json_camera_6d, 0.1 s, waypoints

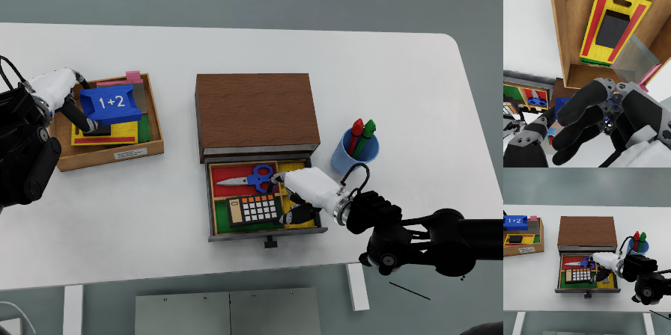R 42 76 874, -83 36 42, -18 -90 41, 54, tips -45 112 187, -44 184 203, -49 123 148, -68 130 138, -87 137 128. L -284 -107 807, 51 15 85, -34 -87 36, 66, tips 35 97 188, 36 195 198, 43 125 148, 65 130 140, 85 134 133. Camera 911, 17 -35 -92
{"right": {"position": [0.042, 0.076, 0.874], "rotation": [-0.523, -0.261, -0.811, -0.184, -0.895, 0.406], "gripper": 0.054, "thumb": [-0.045, 0.112, 0.187], "index": [-0.044, 0.184, 0.203], "middle": [-0.049, 0.123, 0.148], "ring": [-0.068, 0.130, 0.138], "little": [-0.087, 0.137, 0.128]}, "left": {"position": [-0.284, -0.107, 0.807], "rotation": [-0.790, 0.471, 0.392, -0.339, -0.869, 0.360], "gripper": 0.066, "thumb": [0.035, 0.097, 0.188], "index": [0.036, 0.195, 0.198], "middle": [0.043, 0.125, 0.148], "ring": [0.065, 0.130, 0.140], "little": [0.085, 0.134, 0.133]}}

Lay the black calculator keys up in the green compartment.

{"right": {"position": [0.042, 0.074, 0.874], "rotation": [-0.524, -0.258, -0.811, -0.185, -0.896, 0.405], "gripper": 0.008, "thumb": [-0.045, 0.112, 0.187], "index": [-0.044, 0.183, 0.203], "middle": [-0.049, 0.123, 0.148], "ring": [-0.068, 0.130, 0.138], "little": [-0.087, 0.137, 0.128]}, "left": {"position": [-0.327, -0.112, 0.823], "rotation": [-0.815, 0.457, 0.355, -0.347, -0.877, 0.331], "gripper": 0.021, "thumb": [0.035, 0.097, 0.188], "index": [0.036, 0.195, 0.198], "middle": [0.043, 0.125, 0.148], "ring": [0.065, 0.130, 0.140], "little": [0.085, 0.134, 0.133]}}
